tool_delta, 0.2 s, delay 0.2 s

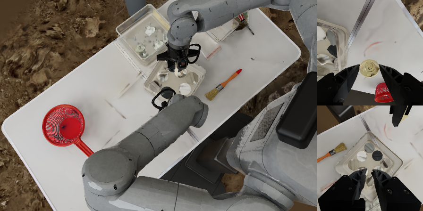R 67 934 369, 0 96 -26, -99 -4 -14, 18. L -3 959 174, -34 94 7, -27 -3 -96, 48. Camera 1060, 0 97 23, 100 0 0

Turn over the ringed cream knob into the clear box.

R521529481494519508504 L484468481519486528486
